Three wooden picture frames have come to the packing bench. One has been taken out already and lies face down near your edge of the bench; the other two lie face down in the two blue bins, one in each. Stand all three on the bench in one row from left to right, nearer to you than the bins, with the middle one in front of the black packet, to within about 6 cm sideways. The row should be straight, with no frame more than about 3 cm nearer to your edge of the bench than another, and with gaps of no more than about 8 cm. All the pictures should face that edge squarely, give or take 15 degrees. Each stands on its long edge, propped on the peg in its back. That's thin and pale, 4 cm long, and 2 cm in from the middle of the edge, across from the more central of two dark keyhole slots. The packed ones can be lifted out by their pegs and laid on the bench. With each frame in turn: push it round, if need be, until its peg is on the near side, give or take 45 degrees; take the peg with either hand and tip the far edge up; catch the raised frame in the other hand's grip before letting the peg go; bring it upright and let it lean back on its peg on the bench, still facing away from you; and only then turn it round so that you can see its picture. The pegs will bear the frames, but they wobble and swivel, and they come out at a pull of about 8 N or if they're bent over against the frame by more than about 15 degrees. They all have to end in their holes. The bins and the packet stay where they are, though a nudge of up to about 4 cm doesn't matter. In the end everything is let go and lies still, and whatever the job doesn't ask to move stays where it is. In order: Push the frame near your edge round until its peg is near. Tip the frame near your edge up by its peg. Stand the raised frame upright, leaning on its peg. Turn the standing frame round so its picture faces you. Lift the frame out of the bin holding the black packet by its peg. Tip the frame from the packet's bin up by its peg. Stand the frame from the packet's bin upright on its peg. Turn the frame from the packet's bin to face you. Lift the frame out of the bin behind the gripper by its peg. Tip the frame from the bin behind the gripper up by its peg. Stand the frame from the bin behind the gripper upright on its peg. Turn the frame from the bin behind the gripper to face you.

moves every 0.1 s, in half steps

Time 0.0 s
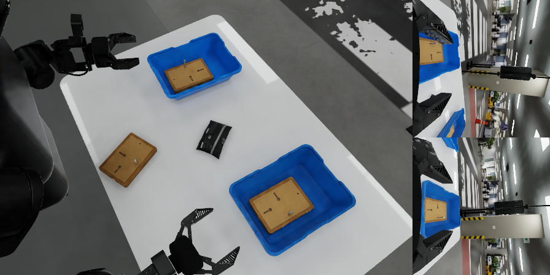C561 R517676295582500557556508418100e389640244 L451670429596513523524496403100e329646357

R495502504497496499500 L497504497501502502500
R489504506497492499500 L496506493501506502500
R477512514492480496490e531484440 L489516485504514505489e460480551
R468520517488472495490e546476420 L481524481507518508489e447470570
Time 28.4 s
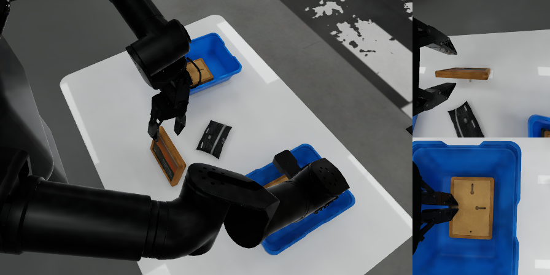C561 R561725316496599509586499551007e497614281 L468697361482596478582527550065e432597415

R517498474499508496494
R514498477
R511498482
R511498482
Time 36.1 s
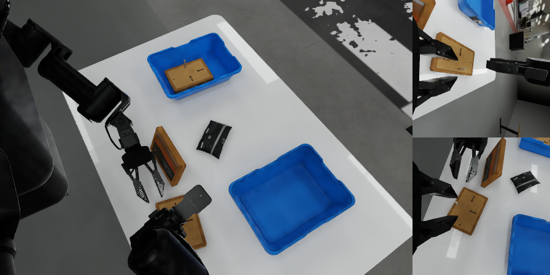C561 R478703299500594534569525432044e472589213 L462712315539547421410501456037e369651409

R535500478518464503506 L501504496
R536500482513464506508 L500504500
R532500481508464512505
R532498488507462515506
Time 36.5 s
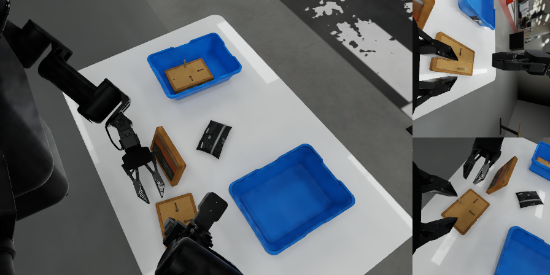C561 R483702296482590541582536456051e473588214 L462712315539547421410501456037e370651409

R529500486505464515500
R528500489503464516500
R525500488503464516500
R526498490504464518500
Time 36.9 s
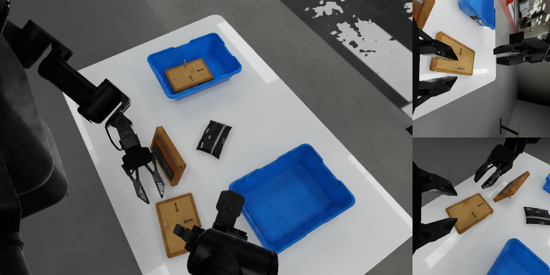C561 R487702294460585536586548481054e479593220 L462713315539547421410501456037e370651409

R525500488504464518500
R525502488504460520500
R525502486504458520500
R525502486504460520500
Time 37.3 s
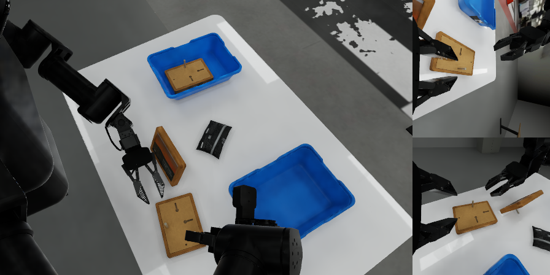C561 R491701291439576524579561509054e486599229 L462713315539547421410501456037e370651409

R525502486504462518500
R519504488502472512500
R515504493500484506500
R506502494499494503500
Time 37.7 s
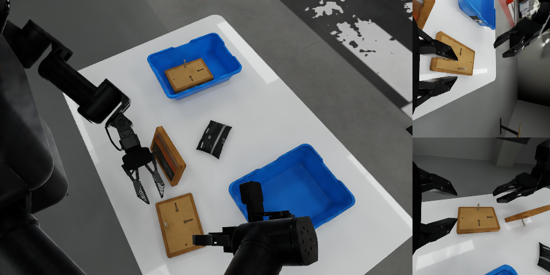C561 R494702290430570513571566523054e490602236 L462713315539547421410501456037e370651409

hold
hold
hold
L505510490
L508518480
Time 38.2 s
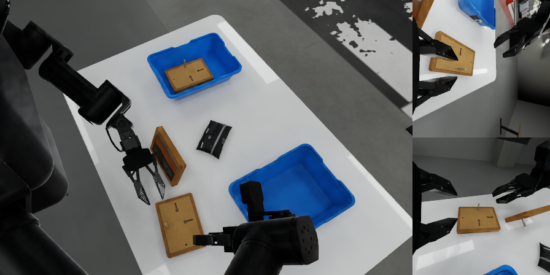C561 R494702290430570513571566523054e490603237 L462714314539547421410501456037e371652407

L516534465
L523546455
L521542455501500502494
L517532463501500502494
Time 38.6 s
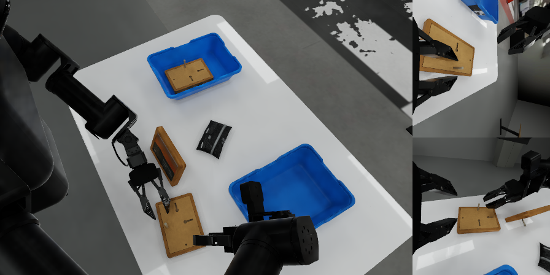C561 R494702289430570513571566523054e490603237 L466721305539547421410501456034e377655399

L518524471500500500494
L516520472
L511516482
L508510487
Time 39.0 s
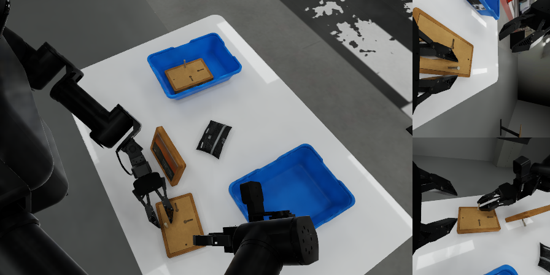C561 R494702289430570513571566523054e490603237 L469725300539547421410501456030e380657394

L505506496502500499471
L502500499500500500471
L501500502500500500479
L501500502500500500495
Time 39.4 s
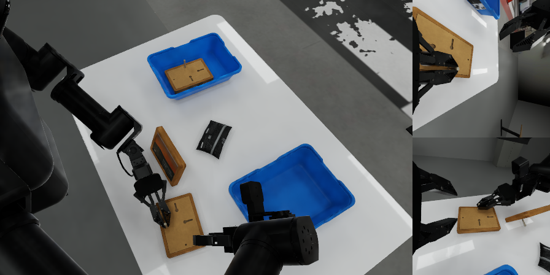C561 R494702289430570513571566523054e490603237 L469725300539547421410501456006e381657393

L501500502500500500495
L501500502501500502495
L501498502501500497495
L501498502504500492495
L500494500507500481495
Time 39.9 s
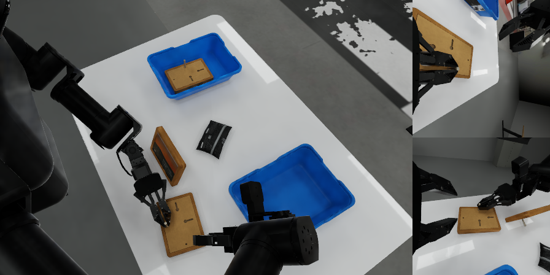C561 R494702289430570513571566523054e490603237 L470725300541547422410506456006e380657394

L497490497508500474495
L491488492508500472495
L491484490507502470495
L488486489507502468495
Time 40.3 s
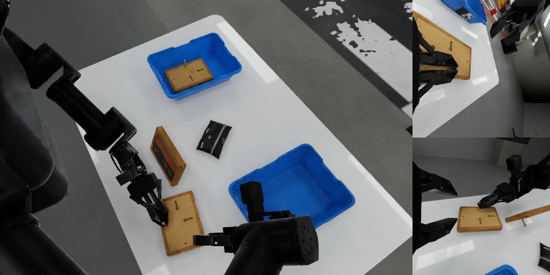C561 R494702289430570513571566523054e490603237 L469723300551543425414528457006e378657395

L487490492507500468495
L482496491510500472495
L483498493510500472495
L484492490507502470495
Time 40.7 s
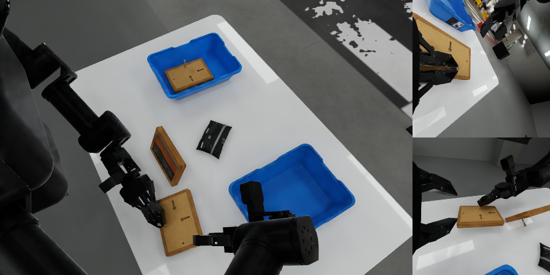C561 R494702289430570513571566523054e490603237 L467723299560536428423549460006e376657395

L484496490509502470495
L485498492509500470495
L485498492507500470495
L484498490507502470495
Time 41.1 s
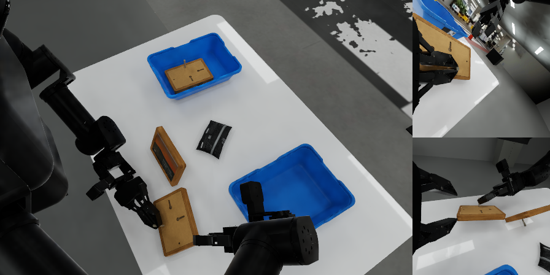C561 R494702289430570513571566523054e490603237 L464723299567527431436568464006e375657394

L486500490509502470495
L486500490510500472495
L489500491508500472495
L491500492506500479495
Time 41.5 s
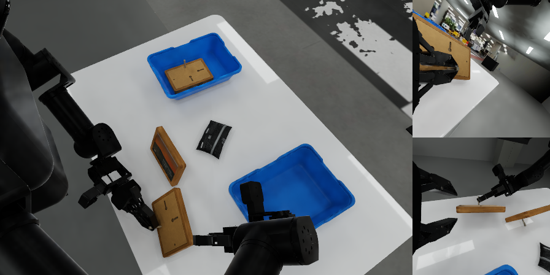C561 R494702289430570513571566523054e490603237 L462723298571517432451581469006e376658392

L494500494505500488495
L499496496
L501496496
L501496496
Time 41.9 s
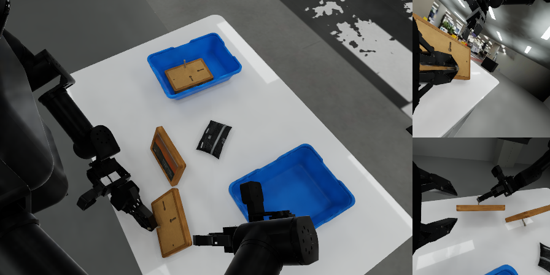C561 R494702289430570513571566523054e490603237 L461723298572516432453583471006e376658391

L501496496
L501494496
L501496496
L501498497
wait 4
R494510500503500501500
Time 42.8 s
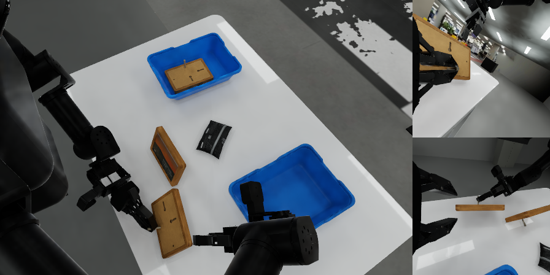C561 R494702289430570513571566523054e490603237 L462723297572516432454584470006e376658391

R485520500503502503500
R469538502504504505500
R457548503503504503500
R451548503501502504491
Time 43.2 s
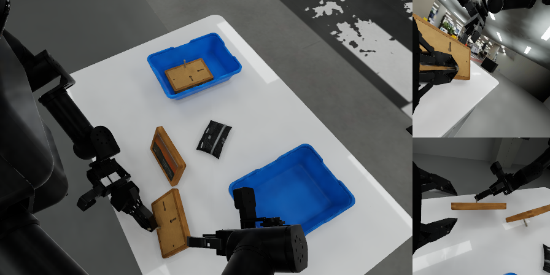C561 R489709290430569517571567523054e490605237 L462723297572516432454584470006e376658391

R450544508501500502491
R461532508501498502489
R470522505501498502493
R484512503501500502460
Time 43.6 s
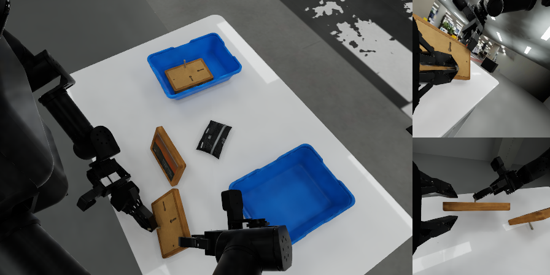C561 R483715291429569516571567523039e489608237 L462723297572516432454584470006e376658391

R490504503501500502460
R496500501500500500466
R498500501500500500480
R499500503500500500480
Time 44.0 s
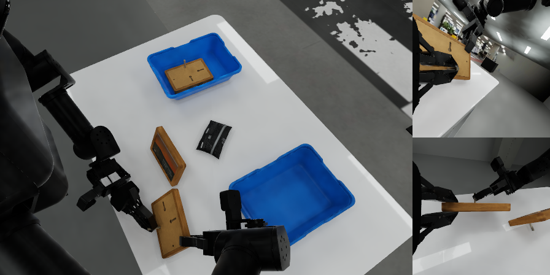C561 R482715291429569516570567523021e489608237 L461723297572516432454584470006e376658391

R499500503500500500480
hold
L500498500500500500514
L500498500500500500514
L492496507500500500512
L483498518500500500505
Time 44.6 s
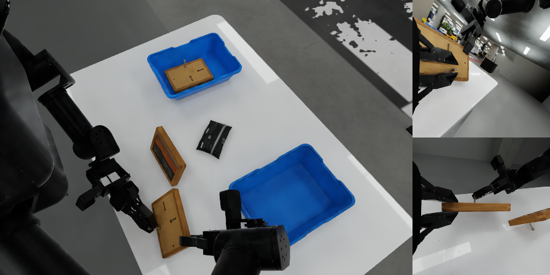C561 R482715291429569516571567523021e489608237 L461722298572515432454584470018e374657393

R503492501503494495490 L463488541
R508484504505490488490 L446476555
R519474507510480472490 L437472579500496500500
R523468507514472460490 L438470594497492499500
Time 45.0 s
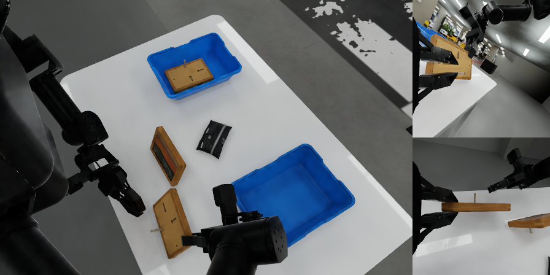C561 R485713292439578512576555534021e487604233 L451716310573513433455584468019e365653404

R524472509521468455490 L446482614496486501500
R521480506525468454490 L455490622492484502500
R520486498528468455490 L463496627492482507505
R518488496529466459490 L469500632491482511505e450456541
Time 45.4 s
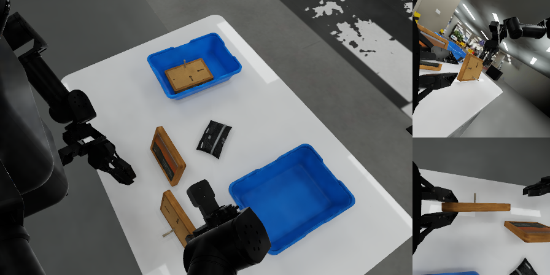C561 R490709292464592516578520559021e481596222 L442713335580511441457580458021e355644415

R522494489531466460490 L478494633492484520505e453448544
R522498483535468464490 L485494637490484528500
R523502474536470467490 L495486636491488537500
R527506472534470470490 L502482630490490541500
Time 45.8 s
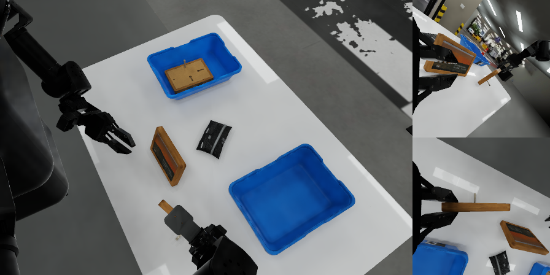C561 R495708291483592535561482577021e473590214 L440712361581526448445565447024e347631426

R524514471527478479490 L513474630491490545500
R519518475520484485490 L515472623493492549500
R513516483512492492490 L522470621496494552505
R507512489 L528470619496494554505
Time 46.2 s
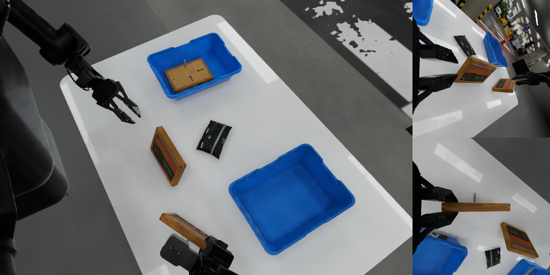C561 R499711287488589545551467579021e471590213 L442707386569552449429537440026e345615435

R503504497502498499530 L534468617499494555506
R501500497501498497530 L536468617503494554500
R503500497499500498526 L542468617506490553500
R501502497500502500512 L544470618508488552500
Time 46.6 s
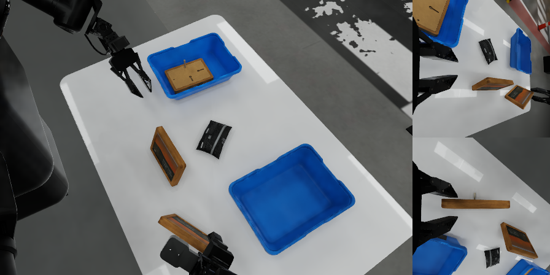C561 R499711287488588545550466579047e471590213 L448703409545576453423506436030e349608440

R494502502499502496500 L548472615512486549500
R489502504495504491500 L551476618515484546500e577544505
R468502512493506485500 L554482621518478543500e592548500
R456502520494506481500 L558486622520472538500
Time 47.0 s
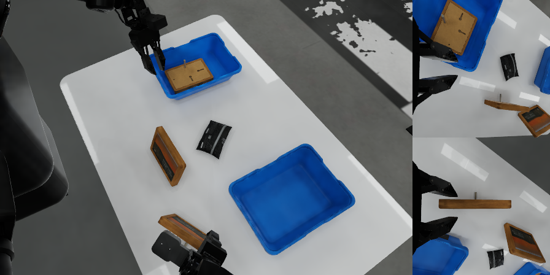C561 R497712288498591542550465579049e469589212 L457700432521592467433489427030e365614440

R445502524494506481494 L559498624525468532500
R445500524493508479494 L557508625528462527500
R454500519495506485494 L551518612526460521500
R461500517498504492500 L546520605526460515500
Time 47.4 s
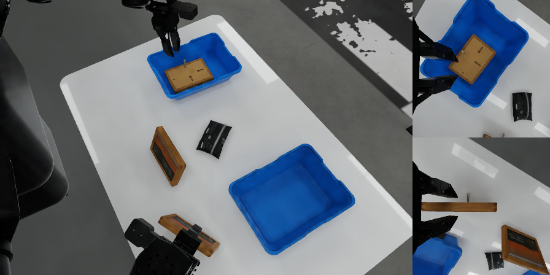C561 R489712292512592537549462578043e468588211 L469702455510599489455495411030e386617438

R483500507 L531518576520470508500
R489500506 L516514549512478505500
L502508525506488504500
L497502509
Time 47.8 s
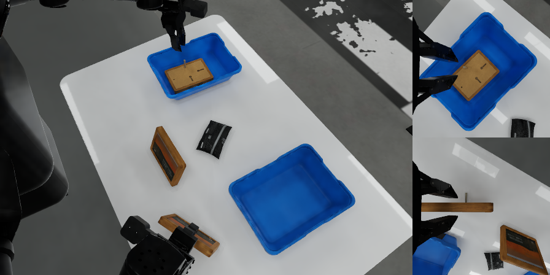C561 R487712292513592537550462578043e468589211 L473704463508600498466501406030e396618435

L495500504
L495502504
L494502502
L494502502
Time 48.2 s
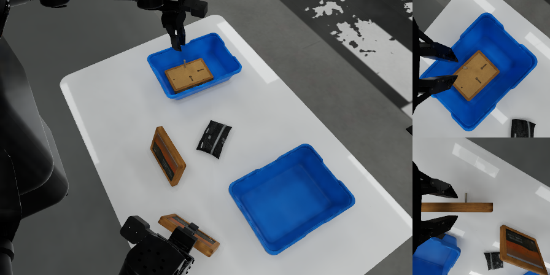C561 R487712293513592537550461578043e468589211 L473704464508600498466501406030e396618435

L496500501
hold
hold
hold
R500500500500500500460
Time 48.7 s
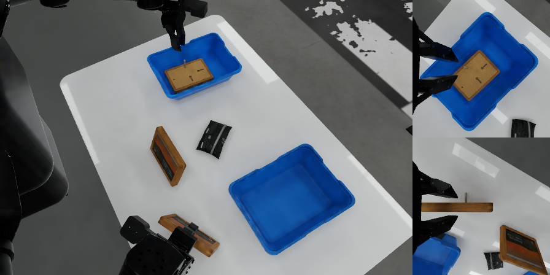C561 R487712293513592537550461578038e468589211 L473704464508600498466501406030e396618435

R500500500500500500460
R500500500500500500467
R499500498500500500480
R502496499498492501480
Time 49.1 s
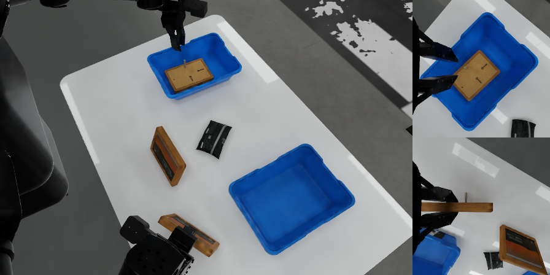C561 R487712293512592537549462579021e468589211 L472704464508600498466501406030e396618435

R505492503496484501480
R517482507496468499490
R525474513494452500490
R533478517493444498490
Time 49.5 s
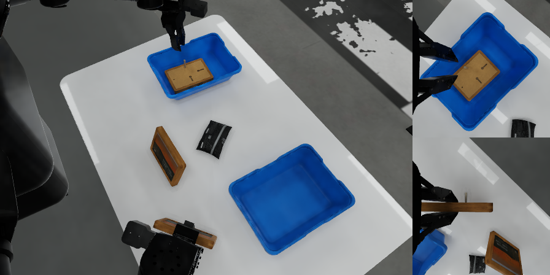C561 R486710294500594535526467590021e469589212 L472704464508600498466501406030e396618435

R536484522493440498490
R531490526493438498490
R531492526494438496490
R527494525494438496490
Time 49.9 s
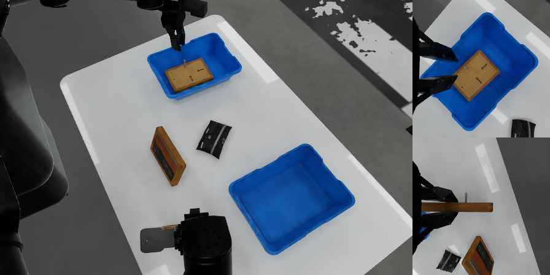C561 R489708298486595526483472594021e478593219 L472704464508600498466501406030e396618435

R523494526494438496490
R521494527497438497490
R519494527499438496490
R519494525499438496490
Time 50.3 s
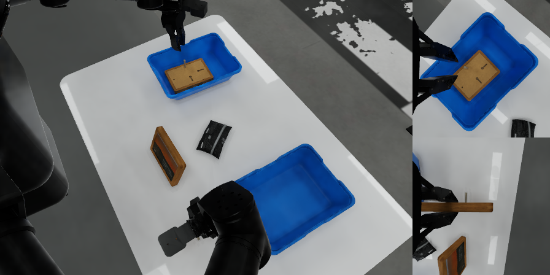C561 R491708302478596515442475578021e488598232 L472704464508600498466501406030e396618435

R515494527499438498490
R512494525499438498490
R512494524502438499490
R507494523503438501490
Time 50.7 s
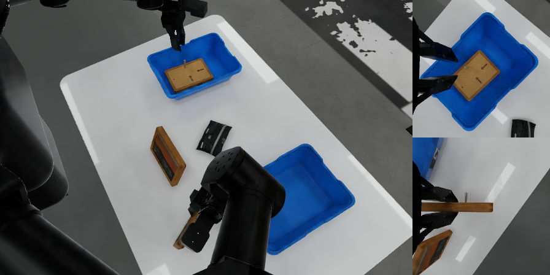C561 R493708306473596503414475544021e496600246 L472704464508600498466501406030e396618435

R507494523503438501490
R505494523501438504490
R500494521499438504490
R500496519499438504490
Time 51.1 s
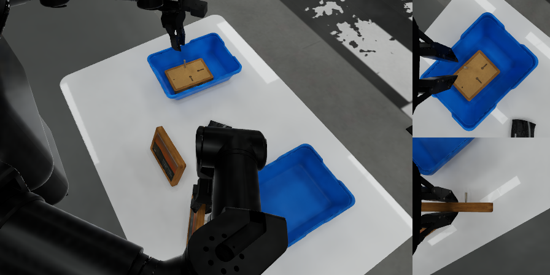C561 R494708310472596492404472502021e500598258 L472704464508600498466501406030e396618435

R500498519500438506490
R501502516499438504490
R502508514497440505490
R499512511497450505490
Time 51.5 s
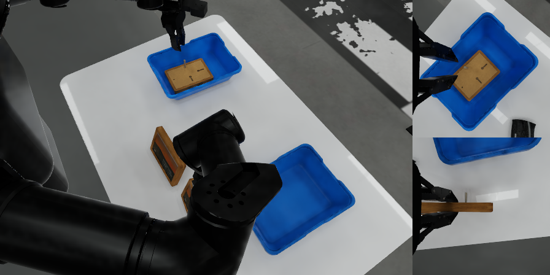C561 R493709314473594480413468462021e503594269 L472704464508600498466501406030e396618435

R502514508497462503490
R505510503498480501490
R505506503498492501490
R506500500500498500530
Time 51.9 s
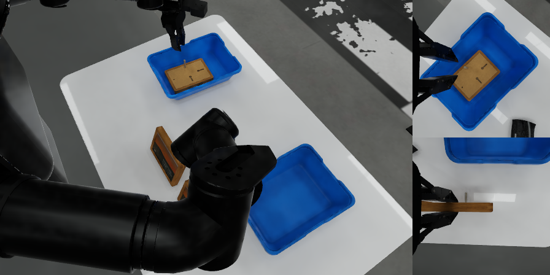C561 R493711314475594475420466451022e503593274 L472704464508600498466501406030e396618435

R507498502499500498530
R506498500499500498526
R504498501500500500512
R503498501
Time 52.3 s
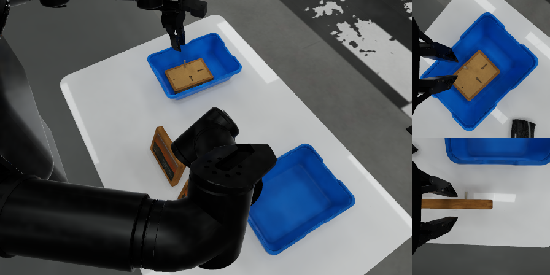C561 R493711314475594475420466451048e503593274 L472704464508600498466501406030e396618435

R504498501
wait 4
R503488503 L503514501
R506474504 L504528501
R507448510 L508556499
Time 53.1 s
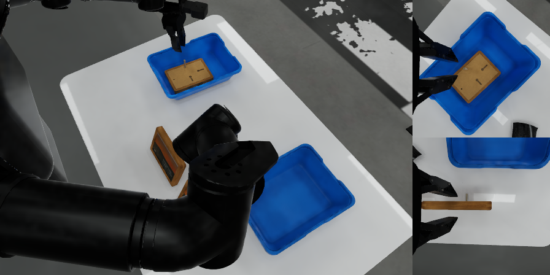C561 R495707315475594475420466451049e503590274 L473708465508600499467501406030e398619433

R509430514 L512576498
R511440515 L506574498
R507458510 L503560497
R501480502 L503548497
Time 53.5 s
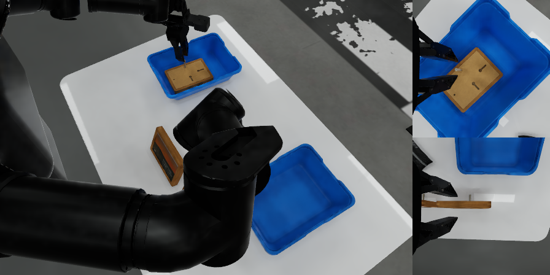C561 R497697317476594475420466451049e504584274 L475720465507600499467501406030e404623428

R498492501 L503544495
R495500497 L503532495
R495500497 L501522496
R496500499 L503510497499500498470
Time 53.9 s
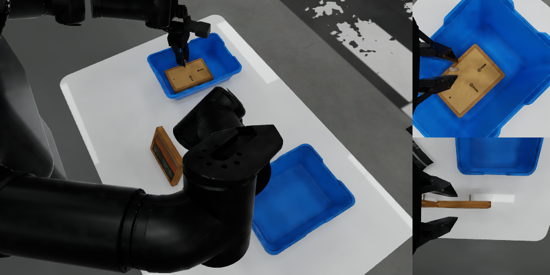C561 R497697317476594475420466451049e504583273 L475726465507600498467501406027e407625425

L501504497497502499470
L501502496498502501478
L501502497500500500495
L503502497500500500495
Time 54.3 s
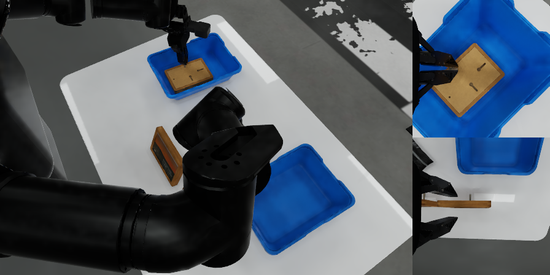C561 R497697317475594475420466451049e504583273 L475726465507600498467500406007e408625425

L501502497500500500495
L501502497
L501502497
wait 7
R501498502501504502500 L501498497
R499498504501506504500 L501494497
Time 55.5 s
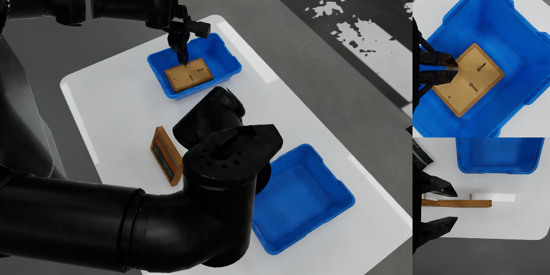C561 R496696318474594476420465452049e504583273 L475726464508600498466500406007e407625425

R501494510505512509500 L501480497
R498492513507518515500 L499464503
R502488518511526520500 L501440504
R499484523512530524500 L503422503
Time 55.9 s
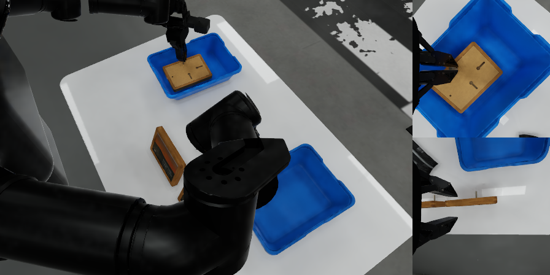C561 R495694321461591485418458461049e503584270 L474719464506600497467500406007e403623429

R501484523512532525500 L506410500
R499484523512532525500 L503406497501498497495
R499486523512534525500 L495422485501488497495
R497486524512534525500 L486438475501482497495
